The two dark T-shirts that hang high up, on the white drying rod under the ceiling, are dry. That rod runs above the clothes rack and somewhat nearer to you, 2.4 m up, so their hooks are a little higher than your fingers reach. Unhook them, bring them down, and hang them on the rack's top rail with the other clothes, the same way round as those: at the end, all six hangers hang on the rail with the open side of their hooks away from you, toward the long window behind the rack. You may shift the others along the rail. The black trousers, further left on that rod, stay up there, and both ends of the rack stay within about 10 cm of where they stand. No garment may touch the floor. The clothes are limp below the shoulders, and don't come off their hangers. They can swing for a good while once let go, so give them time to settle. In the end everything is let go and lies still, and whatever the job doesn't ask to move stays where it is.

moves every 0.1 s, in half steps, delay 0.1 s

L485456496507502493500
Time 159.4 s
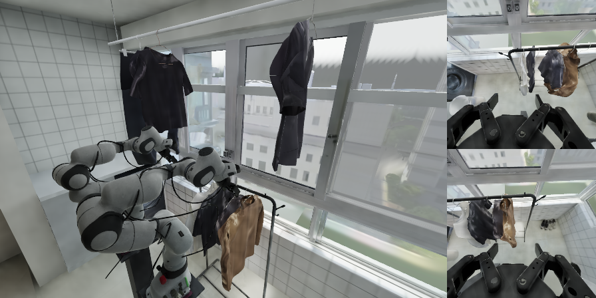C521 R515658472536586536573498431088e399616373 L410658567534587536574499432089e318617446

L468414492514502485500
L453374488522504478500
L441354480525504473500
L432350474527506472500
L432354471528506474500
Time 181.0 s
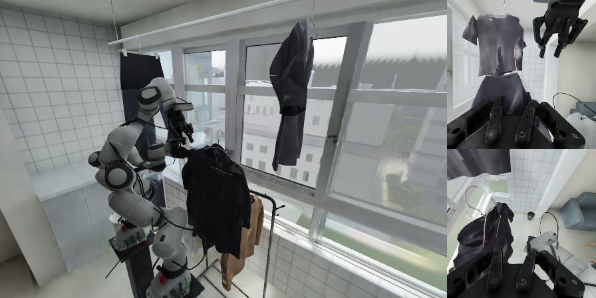C521 R459582469544582463444494418050e390609432 L461610502576486436436498424050e298642541

hold
hold
hold
hold
hold
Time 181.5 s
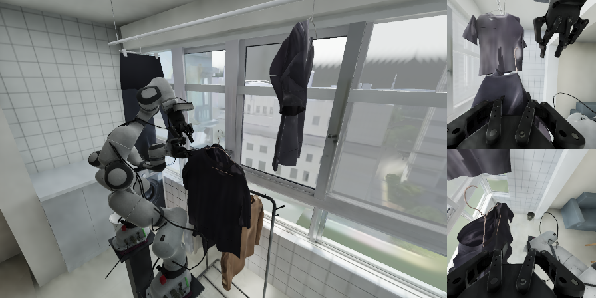C521 R459581469544582464444494417050e390609432 L461610502576486436436498424050e298642541

hold
hold
hold
hold
hold
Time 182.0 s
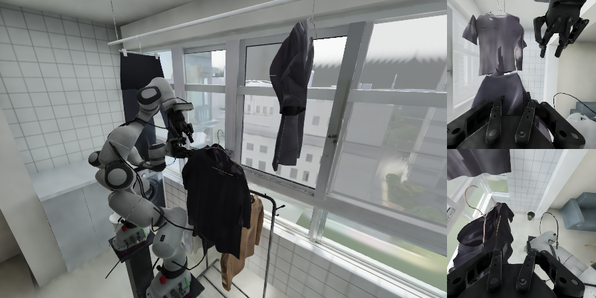C521 R459581469544582464444494417050e390609432 L461610502576486436436498424050e298642541

hold
hold
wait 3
R521504520501500497500
R540506538
R556510554501502497500
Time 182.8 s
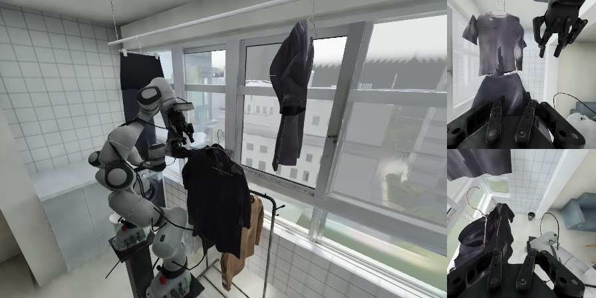C521 R460581470545582464444494417050e390609433 L461610502576486436436498424050e298642541

R564514566
R568516572502506499500
R568514575503506501500
R568516575504506499500
R565514575506504501500
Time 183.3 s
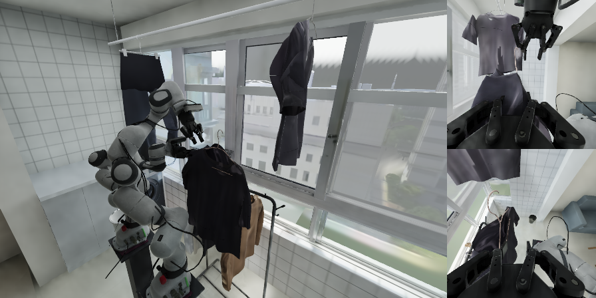C521 R472584479547579461443494418050e393608439 L461610502576486436435498424050e298642541

R560522561506502501500
R554526548508502502500
R535522534508502502500
R523528520507502503500
R517532510507500503500
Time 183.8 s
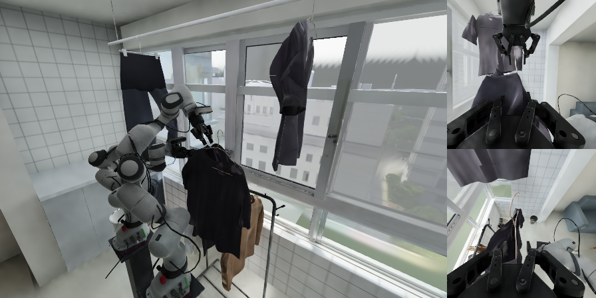C521 R483588486547579460442494419050e397607443 L461610502576486436435498424050e298642541

R513536508507500503500
R509536506507500503500
R501528504507500500500
R498524504507502500500
R498522504507502500500
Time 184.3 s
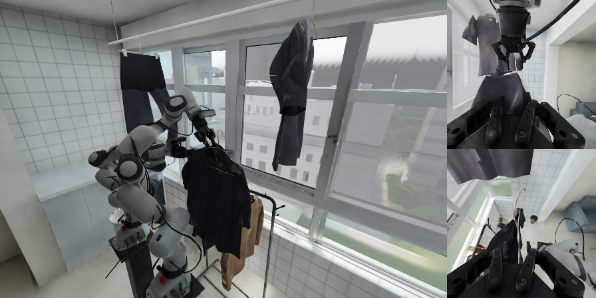C521 R487592485547579460442493419050e396607442 L461609502576486436435498424050e298642541

R498524504507502500500
R501524504507500500500
R501524504507500500500
R497520507507500500500
R494514509507500500500
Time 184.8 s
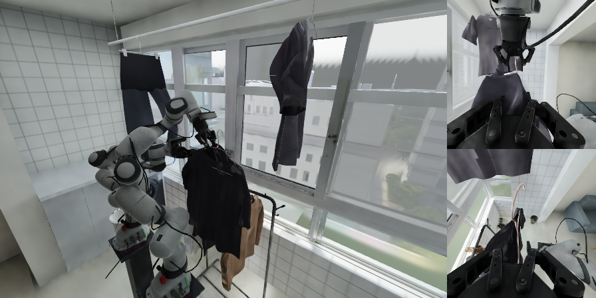C521 R489594484547579460442494419050e394608441 L461610501576486436435498424050e298642541

R492510513506500501500
R492508513506500501500
R492508513506500501460
R492508513506500501460
R493506512506502501460
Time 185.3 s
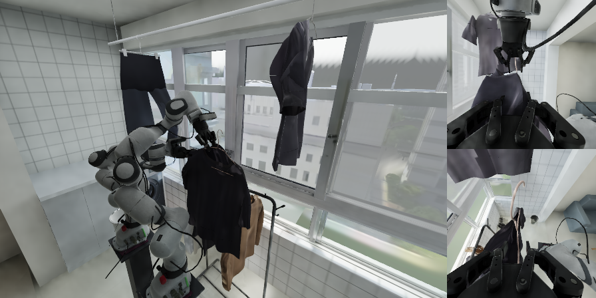C521 R488595484547579461442494419042e393609441 L461610501576486436435498424050e298642541

R496504508506502501464
R498502504503502501474
R499502503501500502484
R501500502501500502495 L498500494
R501502502501500502495 L498500494
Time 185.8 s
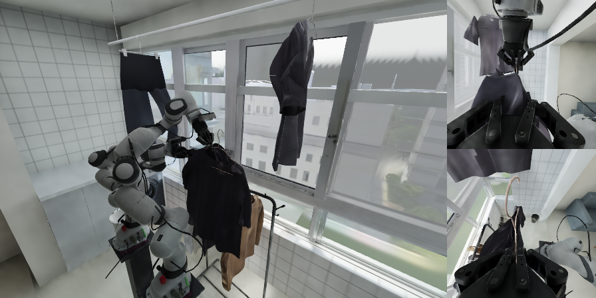C521 R487596485547580462441496419005e393609440 L461610502576486437436498423050e298642541

R501500502501500502495 L498500494
L498500494
L498500494
L498500494
L498500494
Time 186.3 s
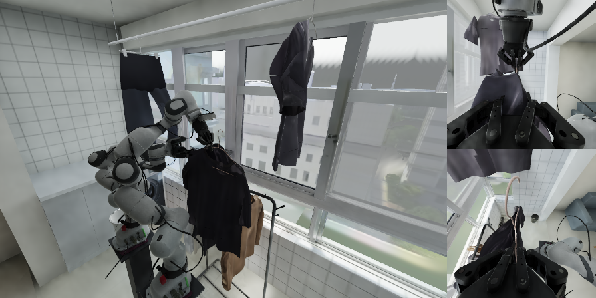C521 R487596484547580462441496419005e393609440 L461610502576486437436498423050e298642541

L498500494
L498500494
R502500503 L499500496
R502500503 L499500496
R503500505 L499500496
R503500505 L499500496
R503500505 L499500496
R502498503 L499498496
R502498503 L499498496
R502498503 L499498496
R502498503 L499498496
R501498504 L499498496
R501498504 L499498496
R501498504 L499498496500502500539
R501498504 L499498496500502500539
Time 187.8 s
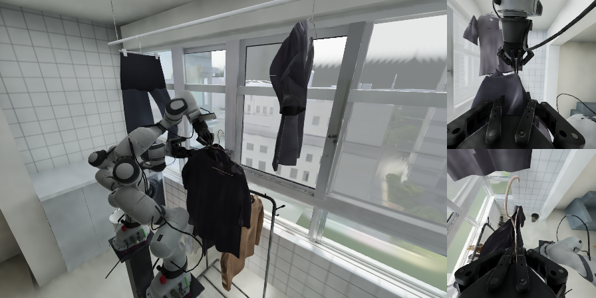C521 R487596484546581462441496419005e393609440 L461610502576486437436498423050e298642541

R501498504 L499498496500502500539
R501496504 L503500505500498500531
R499494503 L508502512500496500522
R497492499 L510504515501494502512
R498490497 L510506515499494503500
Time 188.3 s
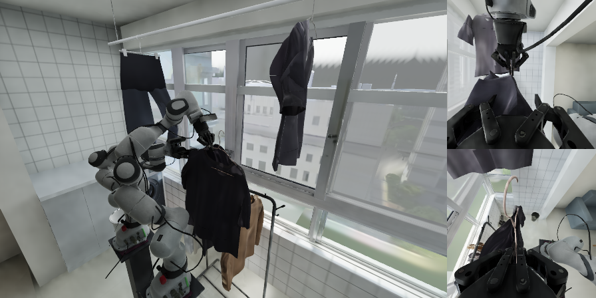C521 R488597485545581463442495419006e394608440 L460609500574485434433499426087e298642542

R499492496 L510506515499494503500
R500494493 L509508513499494503500
R500496493 L508508509
R502496492 L506508506
R502498492 L504506502
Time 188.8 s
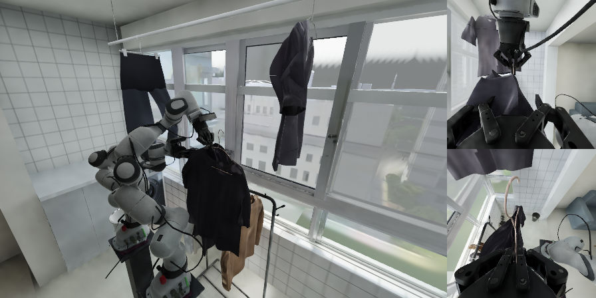C521 R487596486546581464442496419005e394608440 L461609501575485436435498424089e298642542

R502498492 L503506501
R502498492 L503506501
R502498492 L479504519
R503500493 L458502538
R503500493 L435502554
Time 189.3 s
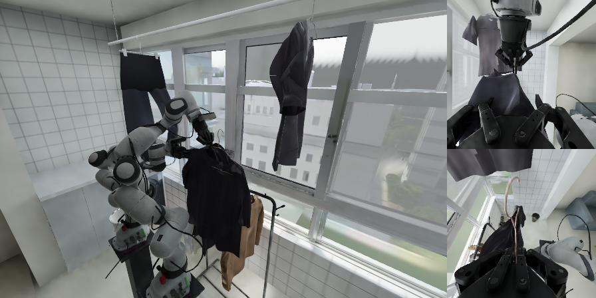C521 R487596485546581463441496419005e394608440 L461610502576486436435498424089e297643540

R502502496 L419498562
R504504495498496501495 L410494563e428518379
R506506494498494501495 L408494560e438516380
R509508492500488500495 L409494559
R512510489500484500495 L414496558
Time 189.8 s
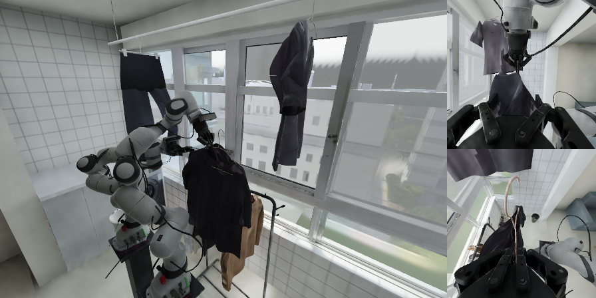C521 R488596485547580463442496419005e393609440 L449610514576486437436497423089e287645524

R513514487501478502495 L414494555
R513518487501474502495 L414492555e479506422
R516524484501468502495 L413490554e483498425
R519526482502464503495 L413492557
R524532479502460503495 L414496558
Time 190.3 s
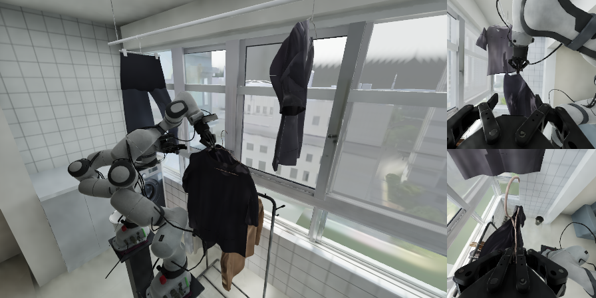C521 R492597483551580469453496412005e390610434 L435610525576485437436498423089e282647511

R526534478502456503495 L417498559
R530540477504450502495 L440498540e501478458
R532544476504446502495 L461498521e505470468
R532546476504444502495 L480500506
R531548479502442503495 L491502501
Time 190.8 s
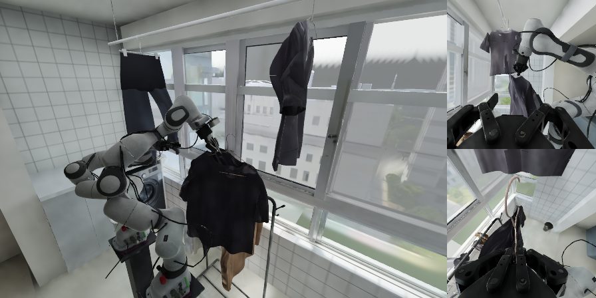C521 R499601477558580485480496402005e386611421 L424610534576484437436498423089e280648503

R531548482503442505495 L493498500
R530546484505442504495 L490496500
R528546488505442504495 L491494501e509466477
R528544491505440504495 L494496502e508468476
R525544495506440506495
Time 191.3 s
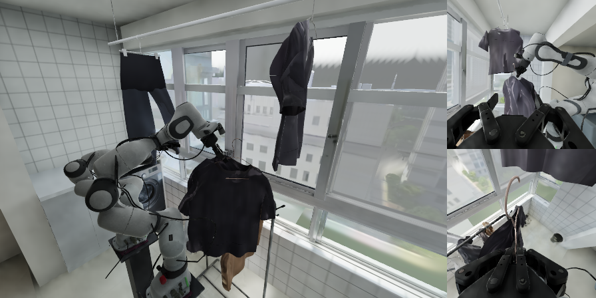C521 R508607471559581505515495401005e385613405 L423610534575485436435497424089e281645502

R525544495508440504495
R525544498508440504495 L503500498
R524544500508440504495 L502498499
R523546502509440506495 L499496498
R522548504507442507495 L499496498
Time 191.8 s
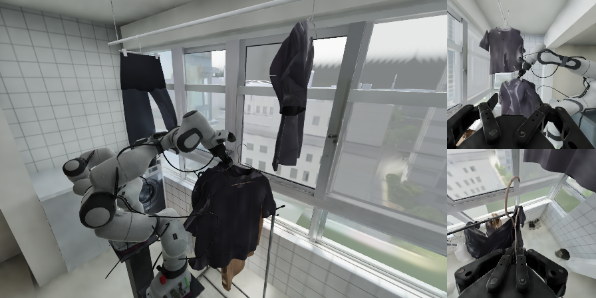C521 R516614464552581525548495413005e389613390 L423610534576486436435497424089e282641499

R522552507507444507495 L499496498
R521554513509446506495 L499496498
R520558518509452506495 L499496498e501496497
R519562521509456506495 Le502496496
R517566525506460506495
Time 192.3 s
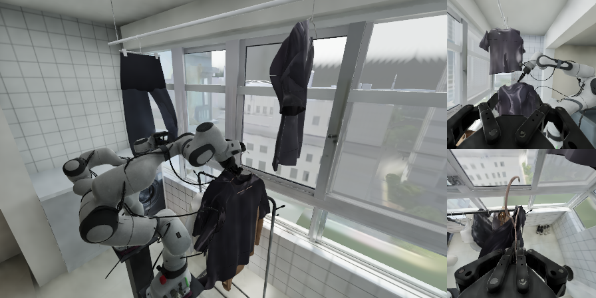C521 R522624459541582540573497432005e397613379 L423610534576486436435498424088e282641499

R516570528506464506495
R517576532504470507495
R516580535504476507495
R514584539504480507495
R514586542503484505495
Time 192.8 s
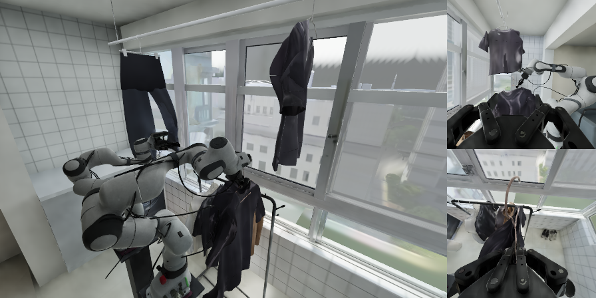C521 R526638459531582548585498447005e402613373 L423609534575485436435498424088e282641499

R511588545502490506495
R510590547502494506495
R509590549500496507495
R510592551500496507495
R513590554499498506495
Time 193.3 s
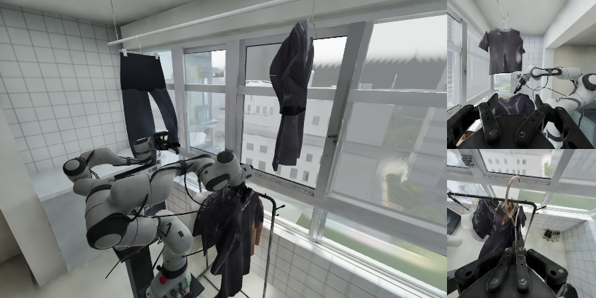C521 R530654464528583548587499451005e407610373 L423609534575486436435498424088e282640499

R514590556499498506495
R516590556499498506495
R516590556500498507495
R518588558500500507495
R519588560500500507495
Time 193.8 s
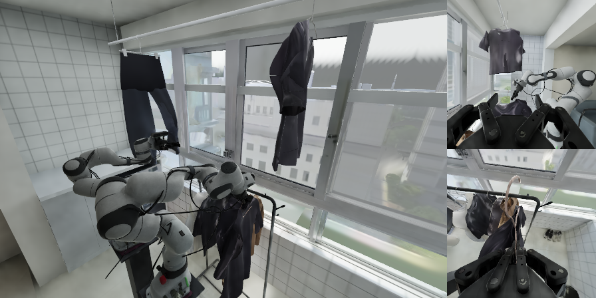C521 R533671471527584547588498452005e415603377 L423609534576486436435498424088e282640499

R521586563500500507495
R521586568501500509495
R524584571503500508495
R526584571503500508495
R528582573504502507495
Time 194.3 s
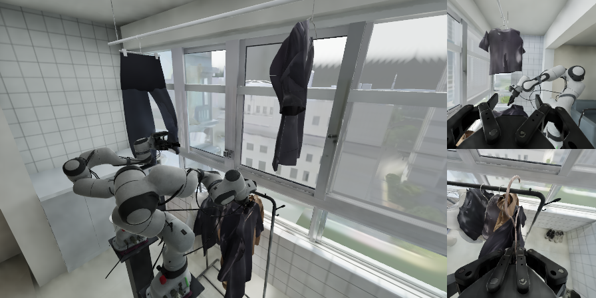C521 R537685479527584546588498453005e428596383 L423609534576486436435498424088e282640499

R528576570503502505495
R525556558
R523546552
R524536549
R521532546
